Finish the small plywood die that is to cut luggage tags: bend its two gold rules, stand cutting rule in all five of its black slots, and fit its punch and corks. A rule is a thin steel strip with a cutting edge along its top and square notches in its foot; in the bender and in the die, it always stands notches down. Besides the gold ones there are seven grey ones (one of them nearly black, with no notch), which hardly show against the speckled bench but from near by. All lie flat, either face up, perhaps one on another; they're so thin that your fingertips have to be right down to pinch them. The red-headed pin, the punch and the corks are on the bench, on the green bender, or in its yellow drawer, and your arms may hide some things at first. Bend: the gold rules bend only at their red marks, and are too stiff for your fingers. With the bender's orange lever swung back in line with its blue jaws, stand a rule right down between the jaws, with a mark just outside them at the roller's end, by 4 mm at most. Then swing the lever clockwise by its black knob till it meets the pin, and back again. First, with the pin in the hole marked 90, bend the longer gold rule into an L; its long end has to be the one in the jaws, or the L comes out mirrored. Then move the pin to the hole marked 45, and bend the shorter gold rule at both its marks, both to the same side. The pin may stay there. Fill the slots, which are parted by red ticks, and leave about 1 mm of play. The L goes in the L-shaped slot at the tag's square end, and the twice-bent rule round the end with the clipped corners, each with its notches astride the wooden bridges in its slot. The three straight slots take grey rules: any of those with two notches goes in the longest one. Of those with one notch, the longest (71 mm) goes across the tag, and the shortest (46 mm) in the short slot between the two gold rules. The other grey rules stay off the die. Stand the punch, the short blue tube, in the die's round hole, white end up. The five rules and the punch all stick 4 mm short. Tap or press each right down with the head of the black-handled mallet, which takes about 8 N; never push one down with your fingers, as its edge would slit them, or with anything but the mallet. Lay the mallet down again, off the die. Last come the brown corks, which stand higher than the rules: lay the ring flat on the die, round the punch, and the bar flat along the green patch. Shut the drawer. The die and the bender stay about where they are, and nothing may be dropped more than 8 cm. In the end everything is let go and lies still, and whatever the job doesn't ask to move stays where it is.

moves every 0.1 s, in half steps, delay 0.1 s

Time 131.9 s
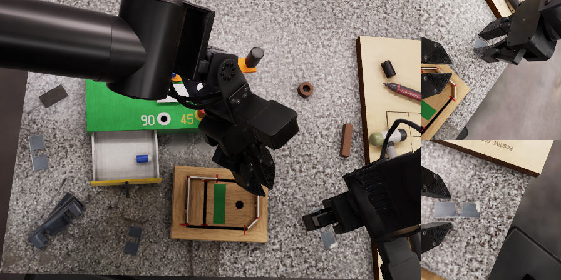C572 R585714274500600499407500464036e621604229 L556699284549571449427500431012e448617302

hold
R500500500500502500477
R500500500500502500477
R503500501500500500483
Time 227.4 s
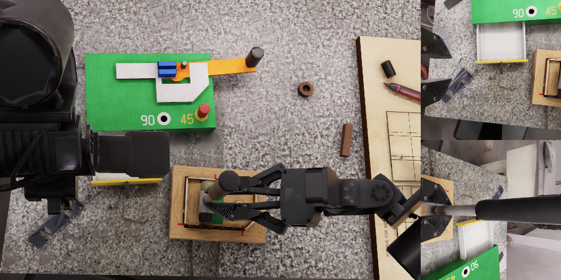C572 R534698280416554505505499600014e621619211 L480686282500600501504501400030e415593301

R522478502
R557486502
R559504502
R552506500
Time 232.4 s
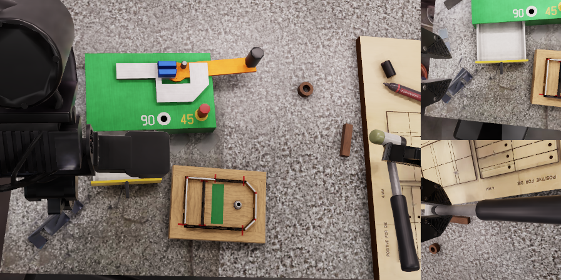C572 R610692300482594530402479507014e626606212 L480686282500600501504501400030e415593301

R544522508520478481490
R540526507519478483490
R522520500511486491490
R518520497508488492490
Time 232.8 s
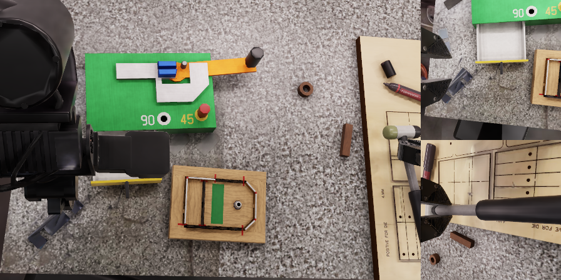C572 R618696303488590541401492490014e627605206 L480686282500600501504501400030e415593301

R521520504511486489490
R524522501509488490490
R512516497505492496490
R507516497
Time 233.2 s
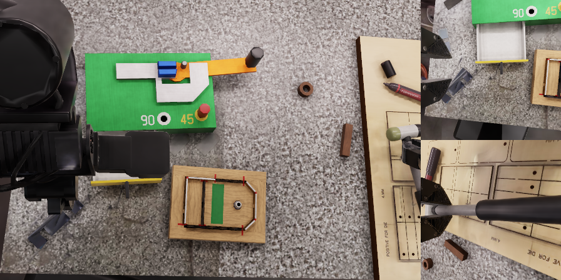C572 R622699304490588546402499481014e627605203 L480686282500600501504501400030e415593301

R506516498
R506518498
R500518500502500499490
R500520500
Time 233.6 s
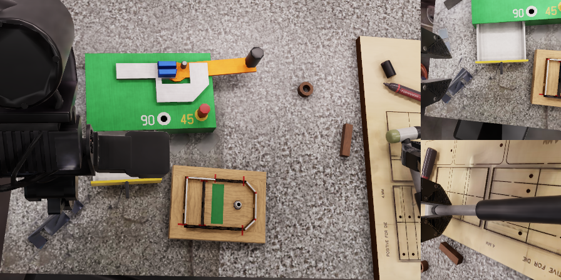C572 R623701304490588547402499480014e627605203 L480686282500600501504501400030e415593301

R501520497
R502512499
R500506500
hold
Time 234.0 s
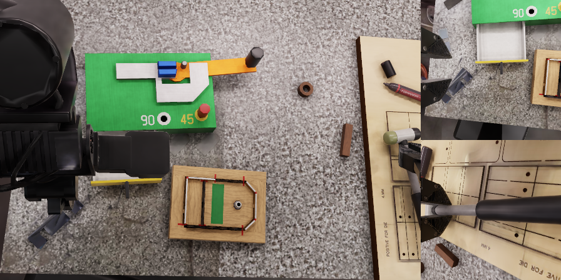C572 R623704303490588547402500480014e627606203 L480686282500600501504501400030e415593301

hold
R500510500
R500518500
R499514498
R499508498
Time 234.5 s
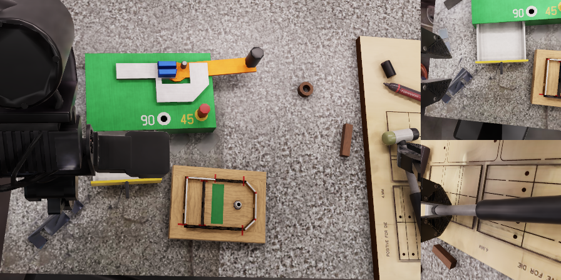C572 R623705303490588547402500480014e627607203 L480686282500600501504501400030e415593301

R501502502500498500521
R500502500500498500521
R500500500500500500517
R499502498500500500507
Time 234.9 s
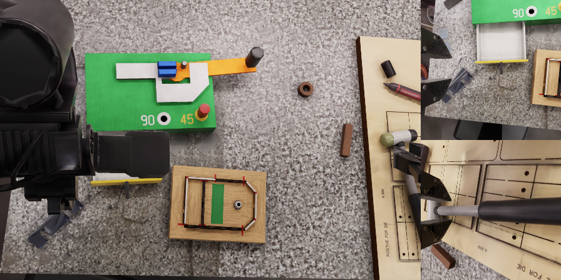C572 R623706304490587547402500479029e627607204 L480686282500600501504501400030e415593301

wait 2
R501504497
R501504497
R501502497
R501502497
R501484497
R501464497
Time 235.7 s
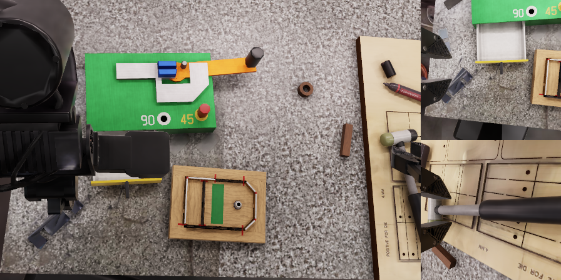C572 R622705303490587547402500479034e627607204 L480686282500600501504501400030e415593301

R488450507495508498500
R469450515488516498500
R444460527486520502500
R439472531484524502500
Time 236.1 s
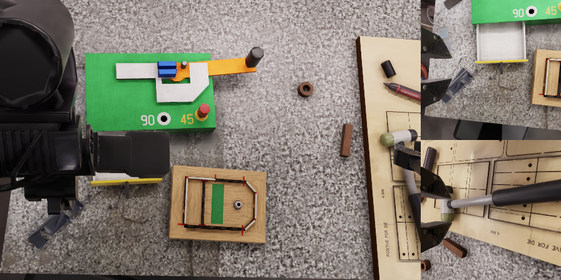C572 R618698303494591541401499488034e626606207 L480686282500600501504501400030e415593301

R437490530483526501500
R439502530485528500500
R446522522487522501500
R463532515491516499500
